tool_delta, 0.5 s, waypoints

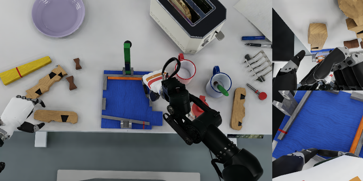R 36 1214 262, -41 87 -27, -36 11 92, 0, tips -48 117 191, -56 143 210, -54 106 159, -75 108 152, -95 111 146. L -317 1212 192, 76 65 3, 3 -8 100, 52, tips 34 101 189, 37 184 197, 42 129 142, 58 138 132, 77 145 123. Camera 1260, 0 97 22, 100 0 0

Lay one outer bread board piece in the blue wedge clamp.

R500500500500500500500t500500500i500500500 L517499524500500500507t500501500i500499500
